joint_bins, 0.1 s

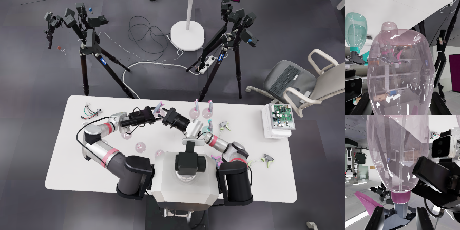R joints -43 -26 49 -101 159 -19 -79, 382 140 296, 49 83 -24, -86 51 0, 39. L joints -59 75 -83 -90 25 -30 -124, 396 173 235, 42 -80 -42, 89 46 0, 70. Camera -6 52 1386, 32 2 -95, 5 -100 0

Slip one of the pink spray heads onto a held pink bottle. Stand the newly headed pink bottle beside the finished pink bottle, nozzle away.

129 125 127 122 128 125 129 110 128 128 128 128 128 128 128 85
